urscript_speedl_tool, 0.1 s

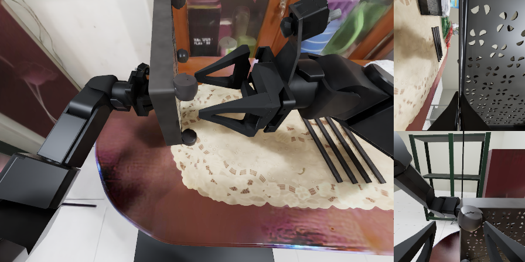R 10 177 159, -100 -1 -9, -9 1 100, 62. L -67 334 290, 100 1 -8, 1 -100 0, 2. Base. Camera 487, -1 87 50, 100 1 0

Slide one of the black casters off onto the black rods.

speedl(in_tool([-0.001, 0.011, 0.000, -0.03, -0.03, 0.00]), a=5) # right
rq_move(94) # right
speedl(in_tool([0.000, 0.000, 0.000, 0.00, 0.00, 0.00]), a=5) # left
rq_move(255) # left
set_base([0.000, 0.000, 0.00])
